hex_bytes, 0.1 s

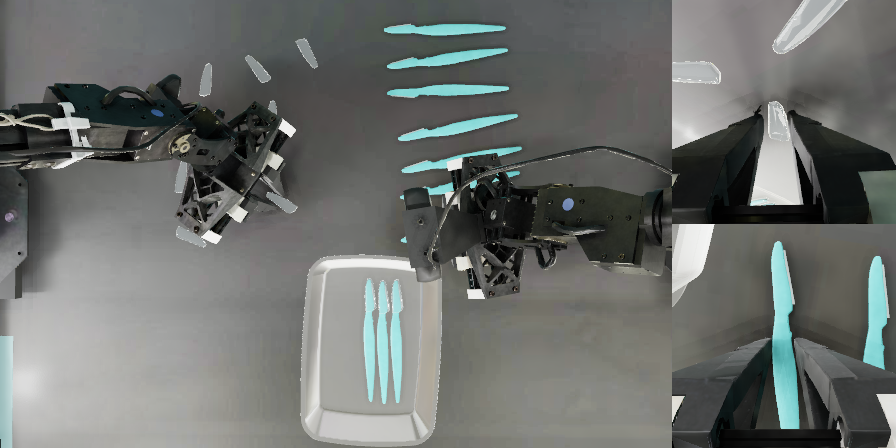R 115 856 5, -35 94 -5, -15 0 99, 9. L -95 856 45, 33 91 -23, 57 0 82, 13. Camera 870, -2 100 1, 100 2 0

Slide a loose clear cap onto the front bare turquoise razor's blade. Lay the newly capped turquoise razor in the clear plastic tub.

8147FD7D08008097F9FFF800800800800800800FFF
